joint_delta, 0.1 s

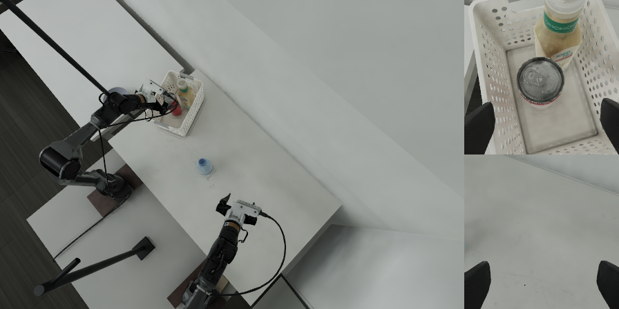R joints 17 76 -58 13 31 -17, 348 -164 217, 64 29 -71, 42 -91 1, 87. L joints 12 88 -71 -5 41 3, 402 374 195, 58 11 -81, 19 -98 0, 88. Camera 301 -171 1079, 17 18 -97, 72 -69 0

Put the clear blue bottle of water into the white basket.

R478502509528492477501 L504499497503510495500
